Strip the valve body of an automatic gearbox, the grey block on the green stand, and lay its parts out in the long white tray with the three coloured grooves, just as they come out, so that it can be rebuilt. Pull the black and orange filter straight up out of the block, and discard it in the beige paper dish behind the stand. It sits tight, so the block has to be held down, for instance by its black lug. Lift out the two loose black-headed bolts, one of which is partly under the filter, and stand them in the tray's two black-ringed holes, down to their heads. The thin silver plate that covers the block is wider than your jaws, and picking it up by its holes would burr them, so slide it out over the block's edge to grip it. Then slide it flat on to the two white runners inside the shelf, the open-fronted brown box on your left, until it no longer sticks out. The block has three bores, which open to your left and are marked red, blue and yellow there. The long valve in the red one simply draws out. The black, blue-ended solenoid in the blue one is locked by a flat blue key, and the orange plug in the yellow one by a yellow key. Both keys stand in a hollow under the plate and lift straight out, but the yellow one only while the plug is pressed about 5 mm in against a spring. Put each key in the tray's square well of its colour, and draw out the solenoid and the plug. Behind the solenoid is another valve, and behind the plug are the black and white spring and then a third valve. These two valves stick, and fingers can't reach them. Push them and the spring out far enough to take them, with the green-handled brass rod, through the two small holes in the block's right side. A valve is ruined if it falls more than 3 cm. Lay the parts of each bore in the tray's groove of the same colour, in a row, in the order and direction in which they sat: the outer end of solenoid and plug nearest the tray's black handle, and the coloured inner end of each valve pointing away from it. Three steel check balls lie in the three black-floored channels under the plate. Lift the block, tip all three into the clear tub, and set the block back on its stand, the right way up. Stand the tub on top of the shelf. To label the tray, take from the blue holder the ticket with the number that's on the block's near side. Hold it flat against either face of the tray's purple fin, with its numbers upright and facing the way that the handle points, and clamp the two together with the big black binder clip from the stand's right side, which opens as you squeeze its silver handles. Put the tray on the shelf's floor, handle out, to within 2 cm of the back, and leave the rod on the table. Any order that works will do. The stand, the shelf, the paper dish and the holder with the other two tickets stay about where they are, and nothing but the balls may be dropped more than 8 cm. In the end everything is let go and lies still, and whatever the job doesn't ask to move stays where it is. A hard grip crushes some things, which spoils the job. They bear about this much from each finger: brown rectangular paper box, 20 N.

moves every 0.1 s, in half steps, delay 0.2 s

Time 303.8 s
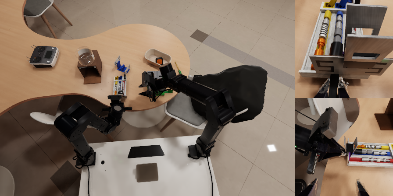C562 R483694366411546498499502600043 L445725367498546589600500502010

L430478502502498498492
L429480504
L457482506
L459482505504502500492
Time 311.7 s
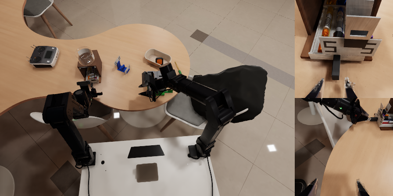C562 R483694366411546498499502600044 L403723391493544590600499508024

L502466480
L503486486
L502494494
hold
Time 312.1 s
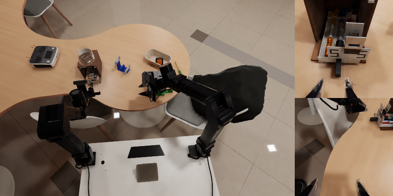C562 R483694366411546498499502600043 L403716387492544590600499509024

hold
hold
hold
hold
hold
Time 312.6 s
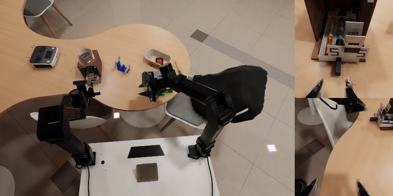C562 R483694366411546498499502600043 L403716387493544589600499509024

hold
hold
hold
hold
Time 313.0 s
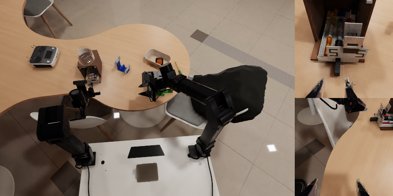C562 R483694366411546498499502600043 L403715387493544590600499508024

hold
hold
hold
hold
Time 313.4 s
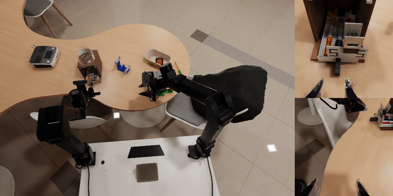C562 R483694366411546498499502600044 L403715387493544590600499508024

hold
hold
hold
hold
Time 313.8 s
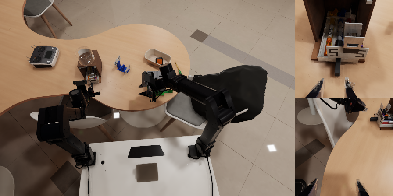C562 R483694366411546498499502600043 L403715387493544590600499508024

done
